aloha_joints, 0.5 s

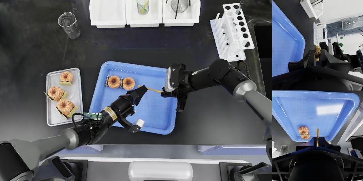R joints 21 94 -58 52 52 -94, 273 -46 146, 4 67 -75, -99 10 4, 4. L joints -44 85 -22 0 -43 104, 269 35 166, 69 -67 -26, 1 -36 93, 12. Camera 2 4 856, 36 7 -93, 2 -100 -7
[-0.768, 1.478, -0.378, 0.006, -0.745, 1.816, 0.14, 0.372, 1.644, -1.014, 0.916, 0.914, -1.636, 0.04]

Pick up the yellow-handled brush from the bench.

[-0.764, 1.480, -0.373, 0.016, -0.753, 1.809, 0.00, 0.376, 1.652, -1.011, 0.910, 0.906, -1.630, 0.00]
